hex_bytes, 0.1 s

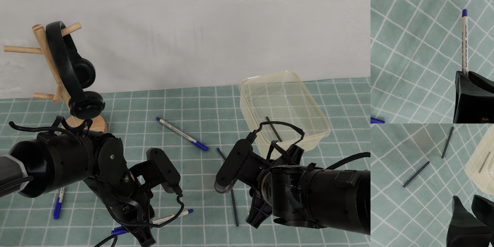R 131 521 248, 7 88 47, 55 -43 71, 20. L -91 543 185, 17 98 -7, 48 -15 -86, 8. Camera 641, -3 80 60, 100 4 0

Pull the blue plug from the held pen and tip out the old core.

7DF79D7CF7D382C73FCDB8298027FD79E86C8BDFFF
